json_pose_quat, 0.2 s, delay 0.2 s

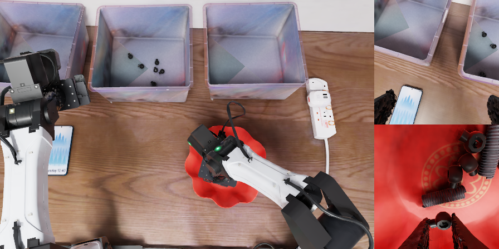R 228 -48 32, 0 0 -100, -27 -96 0, 20. L 390 345 250, 62 15 -77, 23 -97 0, 89. Camera 57 45 914, 35 0 -94, 2 -100 1
{"right": {"position": [0.228, -0.048, 0.032], "rotation": [0.001, 0.991, -0.135, -0.002], "gripper": 0.020}, "left": {"position": [0.390, 0.345, 0.250], "rotation": [0.039, -0.936, -0.108, -0.334], "gripper": 0.089}}

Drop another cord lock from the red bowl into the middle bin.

{"right": {"position": [0.233, -0.045, 0.066], "rotation": [-0.033, 0.990, -0.135, 0.028], "gripper": 0.000}, "left": {"rotation": [0.039, -0.936, -0.108, -0.333]}}
